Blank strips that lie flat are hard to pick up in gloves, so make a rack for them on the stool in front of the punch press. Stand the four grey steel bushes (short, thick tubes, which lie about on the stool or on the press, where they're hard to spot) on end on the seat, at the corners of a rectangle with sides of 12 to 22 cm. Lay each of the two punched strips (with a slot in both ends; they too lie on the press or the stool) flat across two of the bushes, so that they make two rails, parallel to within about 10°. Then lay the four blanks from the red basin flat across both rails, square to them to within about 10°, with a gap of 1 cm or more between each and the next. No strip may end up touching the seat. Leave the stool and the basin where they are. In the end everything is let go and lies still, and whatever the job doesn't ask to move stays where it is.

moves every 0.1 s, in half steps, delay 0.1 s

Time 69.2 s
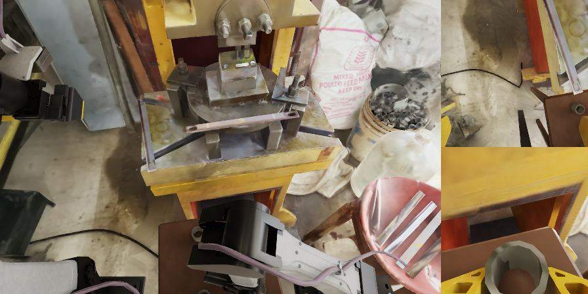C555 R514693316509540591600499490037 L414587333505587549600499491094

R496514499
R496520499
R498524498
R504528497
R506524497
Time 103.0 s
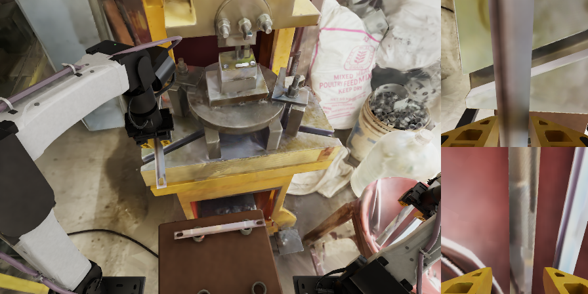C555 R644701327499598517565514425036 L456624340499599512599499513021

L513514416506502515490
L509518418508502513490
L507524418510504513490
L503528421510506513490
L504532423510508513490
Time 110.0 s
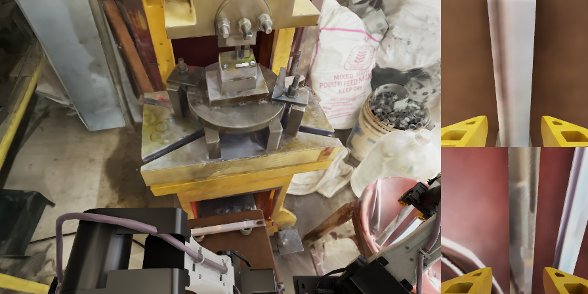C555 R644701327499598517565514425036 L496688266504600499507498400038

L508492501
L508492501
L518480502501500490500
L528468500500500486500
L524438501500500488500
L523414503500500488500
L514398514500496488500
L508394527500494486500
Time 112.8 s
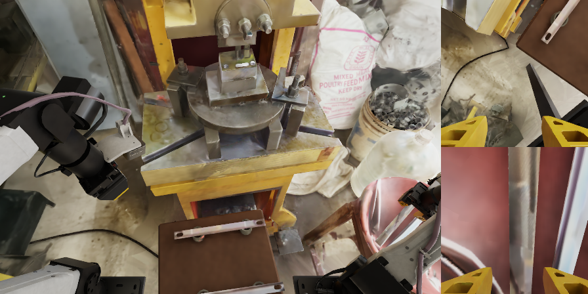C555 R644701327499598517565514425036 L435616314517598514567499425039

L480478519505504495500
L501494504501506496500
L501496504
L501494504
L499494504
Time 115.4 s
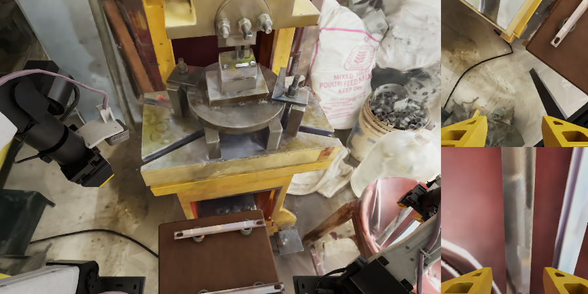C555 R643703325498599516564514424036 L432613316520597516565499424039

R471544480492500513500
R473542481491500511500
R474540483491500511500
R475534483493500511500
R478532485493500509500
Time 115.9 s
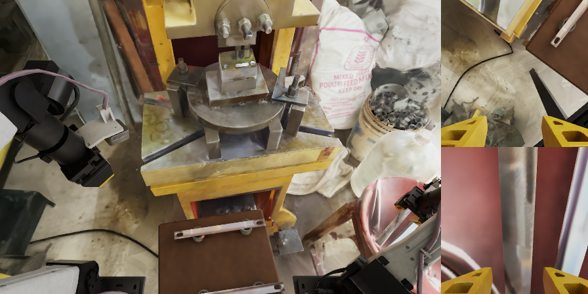C555 R642705325496599515564514424036 L432613316520597516565499424039

R478532485493500509500
R478532485493500509500
R482528486495500509500
R489516493497500505500
R498504498
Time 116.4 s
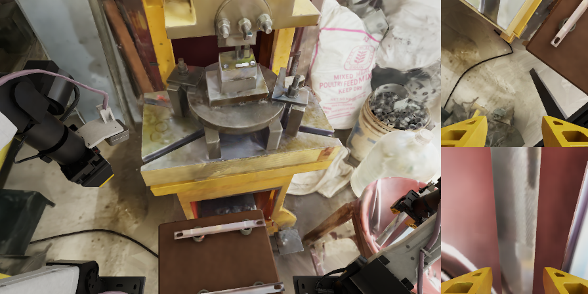C555 R639709322492599512563514424036 L432613316520597516565499424039

hold
hold
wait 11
R502498502500500500464
R502498502500500500464
R502498502500500500480
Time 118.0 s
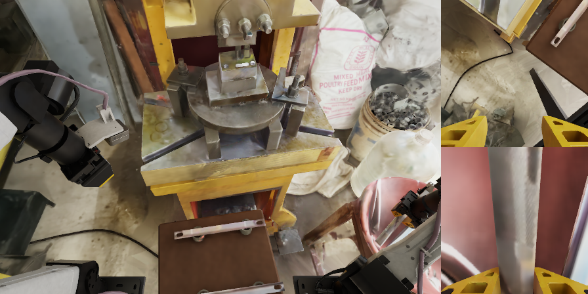C555 R639709322492599512563514424021 L432613316520597516565499424039

R502498502500500500480
R503498504500500500480
R502500502
hold
hold
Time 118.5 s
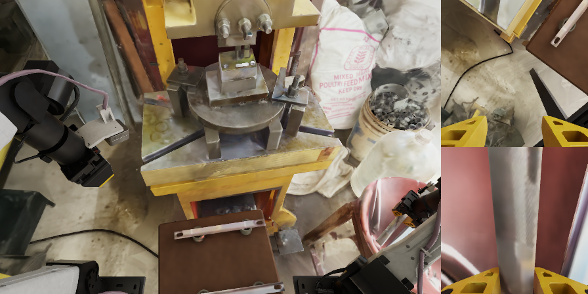C555 R639708323492599512563514424021 L432613316520597516565499424039

hold
R511484507503500495490
R522466515507500491490
R518438514507500491490
R516408512505500493490
R502386516505500491490
R491380519505500489490
R461400513499500492490
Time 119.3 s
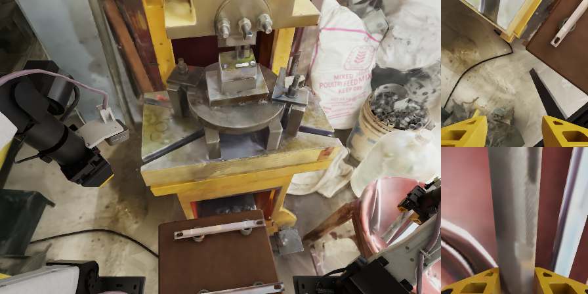C555 R640698323493599512563514424021 L432613316520597516565499424039

R429426510493498495490
R416444507492498497490
R413452500490500497490
R417452495491502495490
R418454493491502495490
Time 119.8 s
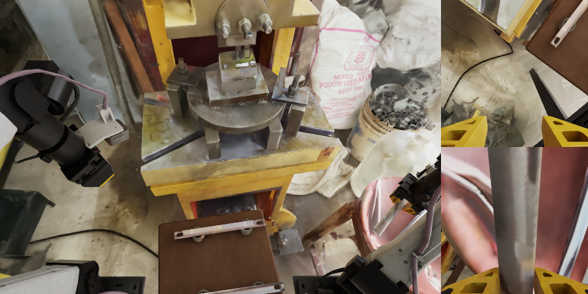C555 R627687325493600507565510425021 L432613316520597516565499424039

R416458489491500495490
R416462487493500493490
R415464483493500493490
R415466481493502493490
R417468481493502493490
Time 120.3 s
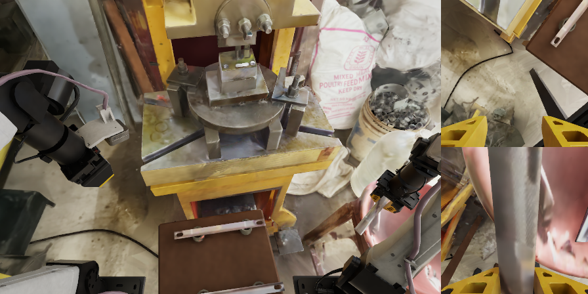C555 R609681323495600500567504426021 L432613316520597516565499424039

R416470477493502493490
R416472477493500493490
R416472475493500493490
R416474475495502493490
R416476475497502494490
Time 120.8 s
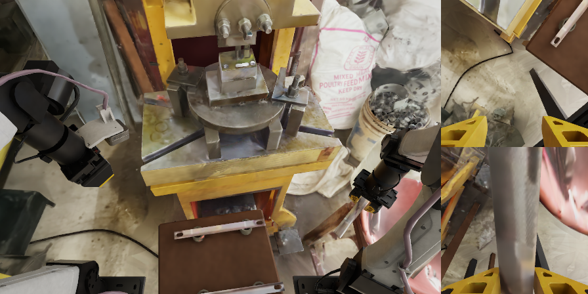C555 R592676320498600494569498428021 L432613316520597516565499424039

R418478473497502494490
R418478473497500494490
R417480471497500494490
R417480471497500496490
R419482471497500496490
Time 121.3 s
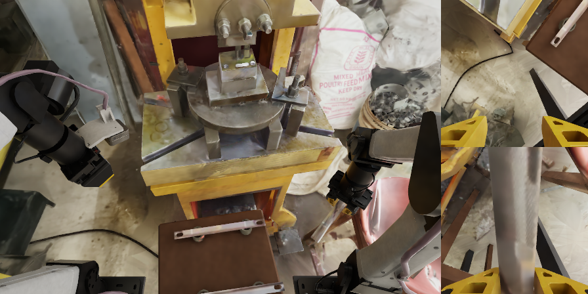C555 R574672316500600491573494432021 L432613316520597516565499424039

R419484469499498496490
R417486467500498498490
R416488465500498498490
R416492463500496498490
R418494459498496500490
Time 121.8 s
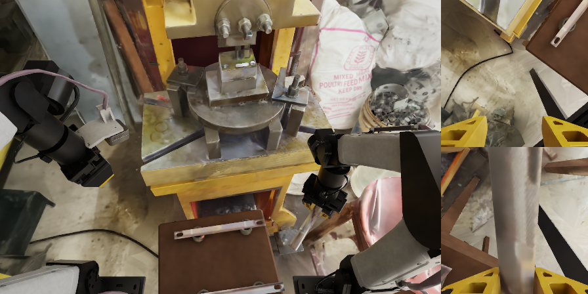C555 R557669312504599490578491438021 L432613316520597516565499424039

R419496457498496500490
R419498455498494500490
R419500453498492500490
R423500452498490502490
R425502452498488502490
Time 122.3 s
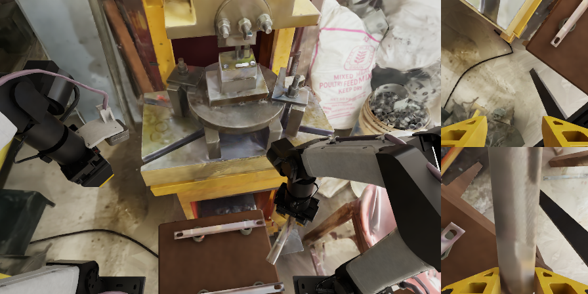C555 R540669306507599490584489447021 L432613316520597516565499424039

R423504454498486500490
R421506456498486500490
R420506462500484502490
R417506467501482504490
R415506467503480504490
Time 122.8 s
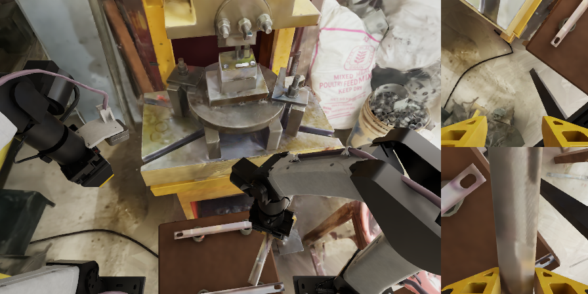C555 R525670297509599490591487461021 L432613316520597516565499424039

R413508471503478504490
R412510474505476505490
R412510478505474507490
R412512478505472507490
R412514478505472507490
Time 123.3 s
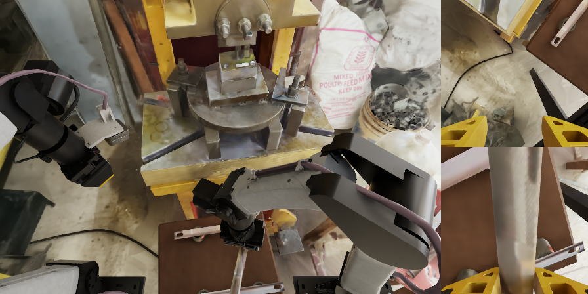C555 R508672291510599493597489479021 L432613316520597516565499424039

R412516478505470507490
R416522477505470507490
R416526479505468507490
R421528481507466507490
R433536483507470505490
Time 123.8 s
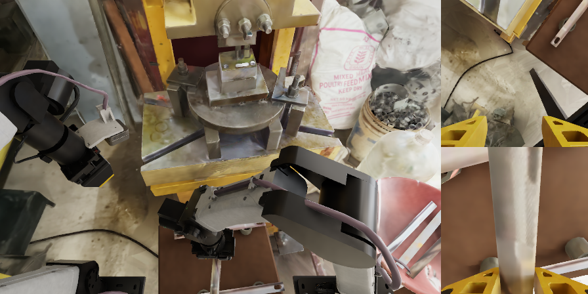C555 R489677286506600497600494499021 L432613316520597516565499424039

R448540487507476505490
R462540489506480503490
R473534492506484501490
R475526493504486501490
R477520495505488503490
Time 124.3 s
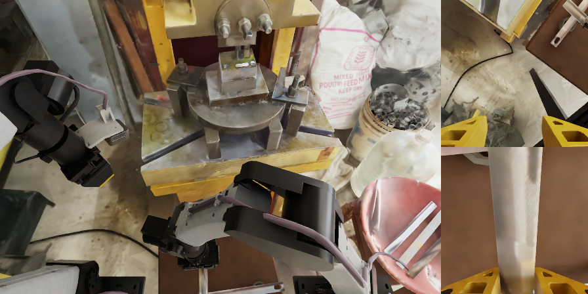C555 R482684284505600499599495509021 L432613316520597516565499424039

R484518498505490503490
R490518497504492501490
R492520499504492501490
R492520499504494501490
R494520499504494501490
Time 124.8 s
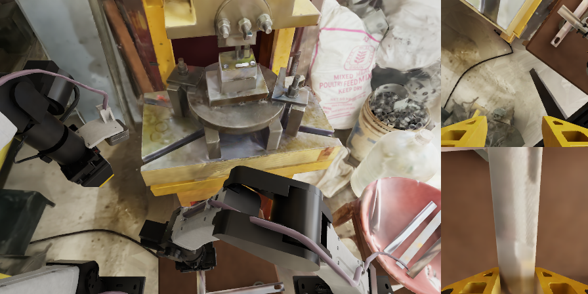C555 R480688284504600500599496511021 L432613316520597516565499424039

R496516499504494501490
R496510499502494502490
R498506498502494500490
R500504498502494500490
R498504498502494500490
R498502498502494502490
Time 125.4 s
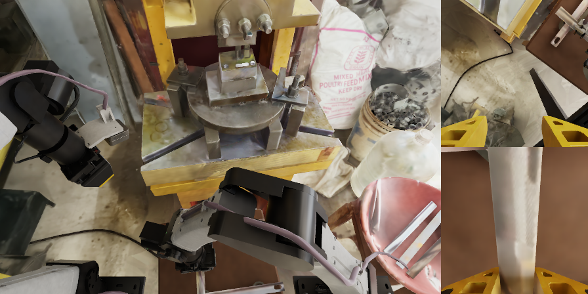C555 R479690284504600500599496512021 L432613316520597516565499424039

hold
hold
R504502497
R504502499
R504502499
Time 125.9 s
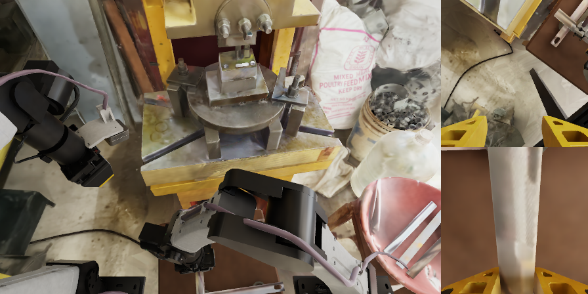C555 R479690284503600501599497514021 L432613316520597516565499424039

R506502499
R506502499
R506502499
R506502499
R504502499
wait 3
R500506498
R499510496
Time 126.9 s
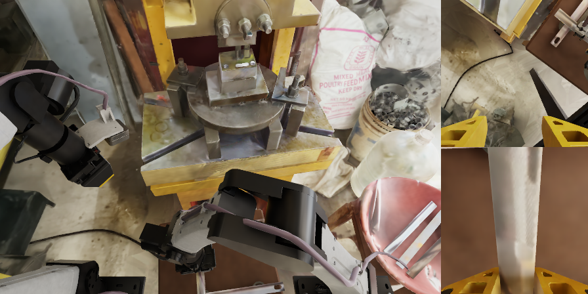C555 R479690284503600501599497515021 L432613316520597516565499424039

R501516496
R503520495
R506516497
R504510497
R502504498
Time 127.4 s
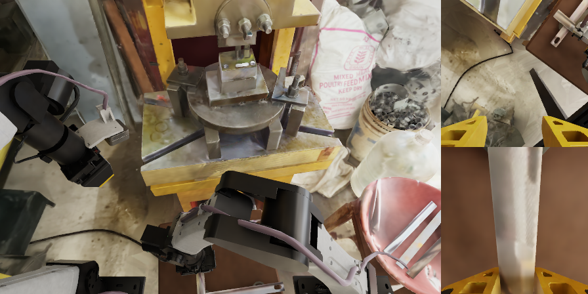C555 R479693284503600501599497515021 L432613316520597516565499424039

R502504498
R502504498
R502504498
R502504498
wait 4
R500498500500500500519
R500498500500500500519
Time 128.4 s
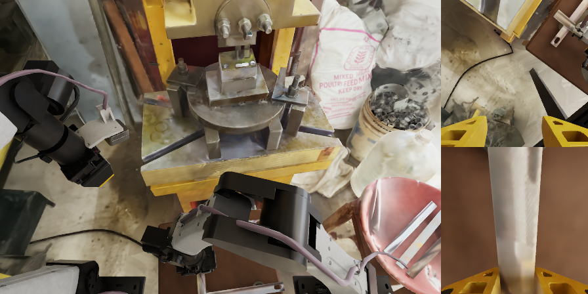C555 R479693283503600501599497515022 L432613316520597516565499424039

R500498500500500500516
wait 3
R488484502503500506500
R478468505503500510500
R481440507503502510500
R483412508503502510500
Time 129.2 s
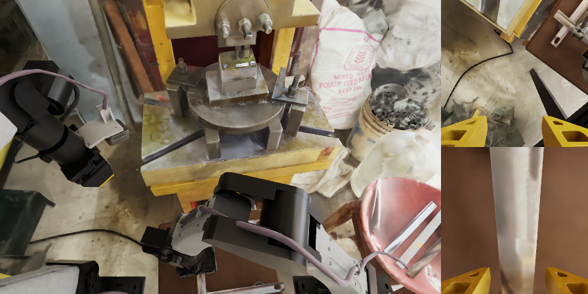C555 R479693283503600501599497515039 L432613316520597516565499424039

R503404522501506510500
R521414535502510512500
R537436537501510508500
R562464538498512502500
R569480535496512503500
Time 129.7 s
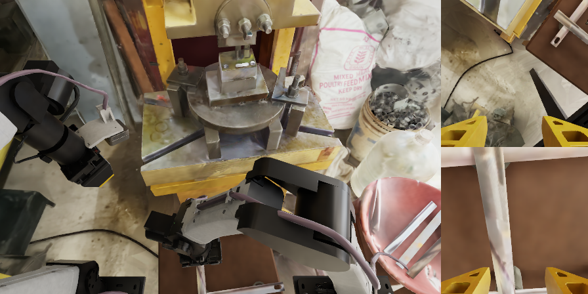C555 R484681287501600501600499510039 L432613316520597516565499424039

R575486534496512503500
R571486535497512505500
R567488531497510506500
R567490529497510508500
R568494525497510508500
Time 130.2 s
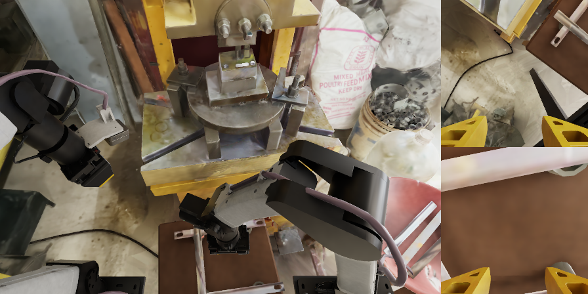C555 R502681292506600499600494499039 L432613316520597516565499424039

R570494525497510508500
R570496523497510506500
R570496523497510506500
R570498523497510508500
R570498525499510508500
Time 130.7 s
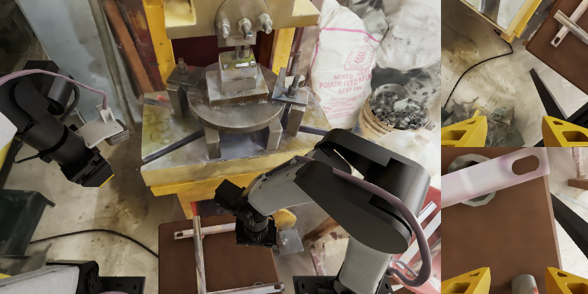C555 R520683296506600496599493487039 L432613316520597516565499424039

R570498525501510508500
R570498525501508508500
R572498526501508508500
R573498528503508506500
R573498528505506505500
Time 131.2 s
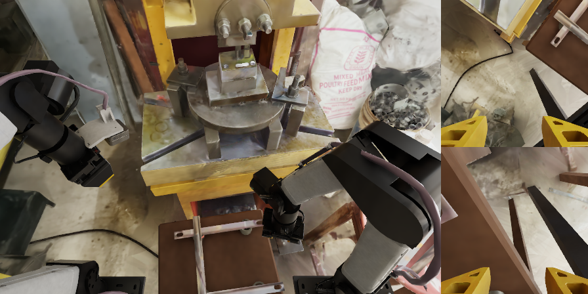C555 R537685300505600493596494474039 L432613316520597516565499424039

R573498530505506505500
R577496530506506503500
R581496529506506503500
R583496529506504501500
R583498529508504499500
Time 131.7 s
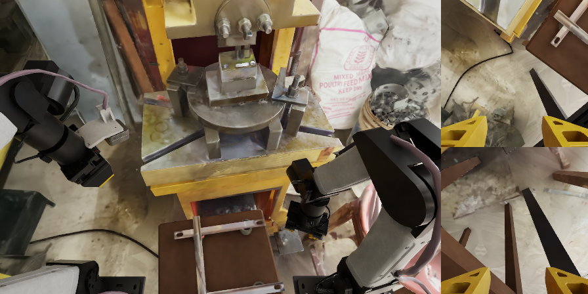C555 R553686304502600492593495462039 L432613316520597516565499424039

R584500527508504499500
R586500523506504497500
R588502520504504497500
R588504524504504497500
R591502532506506497500
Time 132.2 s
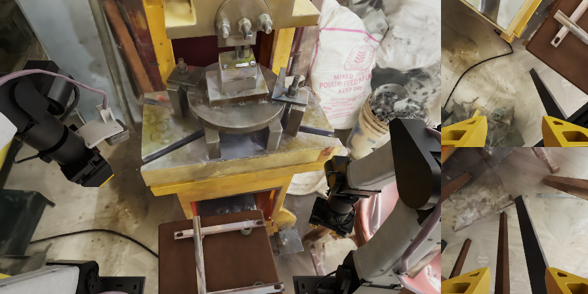C555 R569687306501600493588495452039 L432613316520597516565499424039

R591502534508506497500
R593502532508506497500
R593502530508506497500
R595500529508506497500
R597500529508506497500
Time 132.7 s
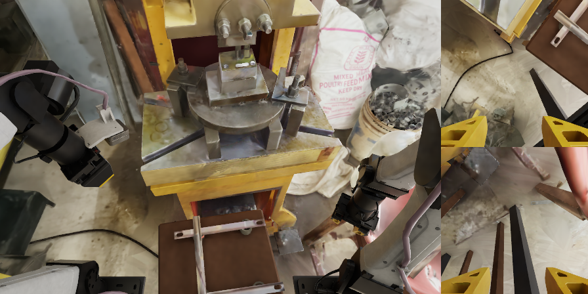C555 R587689309501600495582496443039 L432613316520597516566499424039

R597500527508506497500
R596500525508506497500
R596500523508506499500
R596498523508508499500
R596498521508508499500
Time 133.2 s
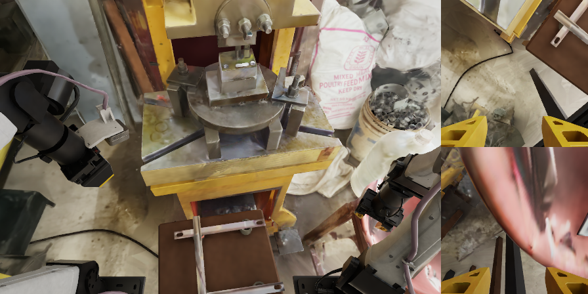C555 R605690314503600498576497436039 L432613316520597516566499424039

R592498520508508501500
R591498518508508501500
R591498518510510501500
R593498518512510500500
R591500518512510500500
